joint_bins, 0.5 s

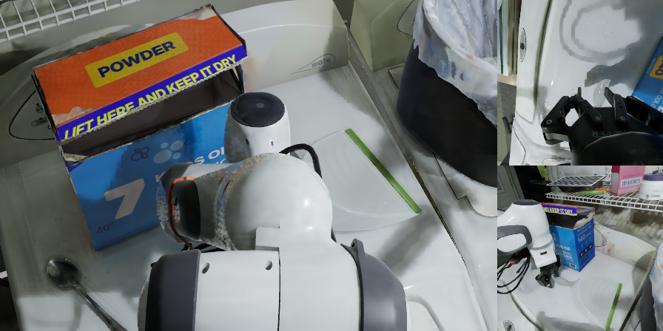R joints -6 -12 -15 -155 -6 145 55, 378 -139 34, 1 0 -100, 94 34 1, 59. Camera -288 93 1234, 55 -18 -81, -33 -94 -1

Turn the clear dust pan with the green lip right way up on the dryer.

131 143 133 141 134 129 153 173
